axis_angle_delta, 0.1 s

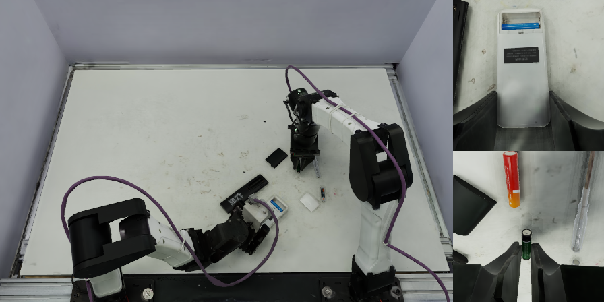R 352 -188 28, 4 -1 -100, -10 -99 0, 9. L 170 -53 19, 58 -67 -47, -75 -66 0, 54. Camera -153 26 947, 51 0 -86, -1 -100 0

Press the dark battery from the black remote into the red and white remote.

right position: -1.8 1.1 2.1; rotation: 0.07 -0.15 0.99 7.7; gripper: 0.0
left position: -0.7 1.8 -2.3; rotation: 0.93 0.34 -0.13 5.8; gripper: 2.0
